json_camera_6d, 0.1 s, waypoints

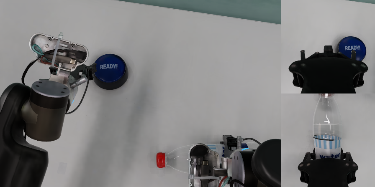R 179 136 784, 0 10 99, 0 -99 10, 55. L -141 -61 824, 2 -36 93, 100 1 -2, 0. Camera 820, -1 -40 -92
{"right": {"position": [0.179, 0.136, 0.784], "rotation": [-1.000, 0.001, -0.002, -0.001, -0.995, 0.102], "gripper": 0.055}, "left": {"position": [-0.141, -0.061, 0.824], "rotation": [0.001, -0.933, -0.360, 1.000, 0.010, -0.022], "gripper": 0.000}}

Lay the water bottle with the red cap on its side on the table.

{"right": {"position": [0.178, 0.134, 0.787], "rotation": [-1.000, 0.001, -0.006, -0.001, -0.996, 0.088], "gripper": 0.038}, "left": {"position": [-0.141, -0.061, 0.825], "rotation": [0.002, -0.931, -0.364, 1.000, 0.010, -0.020], "gripper": 0.000}}
